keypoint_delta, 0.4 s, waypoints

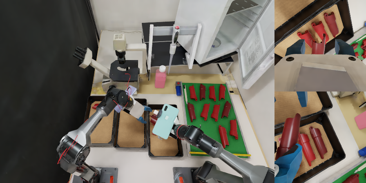R 129 872 352, -31 79 53, 46 -36 81, 35. L 39 839 399, 44 88 17, 45 -38 81, 53. Camera 1007, -2 83 56, 100 2 0

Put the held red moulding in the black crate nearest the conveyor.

R498493503501494509494497499 L500499499502500501498502494
